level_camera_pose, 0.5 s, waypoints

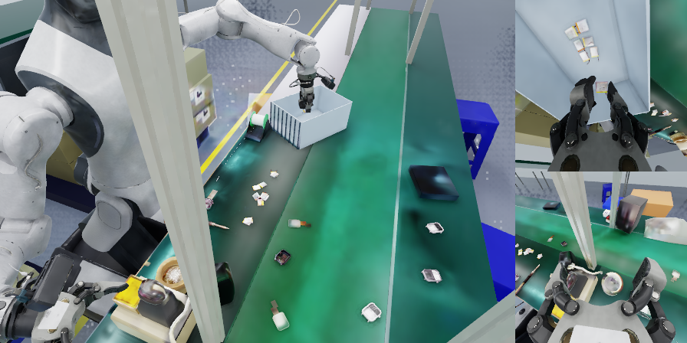R -228 513 190, 96 27 2, 1 2 -100, 121. L 217 665 1140, 13 99 2, 22 -1 -98, 20. Camera 803, 0 67 74, 100 0 0
R443628298596527502501502400121 L554666535513599502522499402020

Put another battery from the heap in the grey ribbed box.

L555682538516599505530500405000
